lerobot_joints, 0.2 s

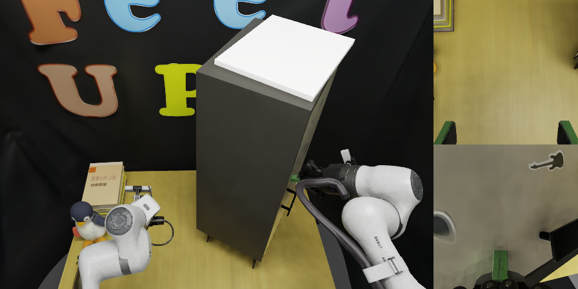R joints 5 -54 6 -133 39 121 49, 364 -117 644, 55 58 -60, -42 -43 -80, 0. L joints 5 -63 7 -159 1 127 11, 353 379 421, 51 -1 -86, 1 -100 1, 91. Camera -246 191 1418, 70 -6 -71, -4 -100 4
{"right_j1.pos": 5.0, "right_j2.pos": -53.8, "right_j3.pos": 6.3, "right_j4.pos": -133.0, "right_j5.pos": 39.1, "right_j6.pos": 121.1, "right_j7.pos": 49.2, "right_grip.pos": 0, "left_j1.pos": 4.8, "left_j2.pos": -63.4, "left_j3.pos": 6.8, "left_j4.pos": -159.3, "left_j5.pos": 0.8, "left_j6.pos": 126.7, "left_j7.pos": 10.9, "left_grip.pos": 100}

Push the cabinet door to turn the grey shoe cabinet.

{"right_j1.pos": 5.2, "right_j2.pos": -51.8, "right_j3.pos": 9.4, "right_j4.pos": -132.0, "right_j5.pos": 40.1, "right_j6.pos": 123.1, "right_j7.pos": 51.0, "right_grip.pos": 0, "left_j1.pos": 4.8, "left_j2.pos": -63.4, "left_j3.pos": 6.8, "left_j4.pos": -159.3, "left_j5.pos": 0.8, "left_j6.pos": 126.7, "left_j7.pos": 10.9, "left_grip.pos": 100}
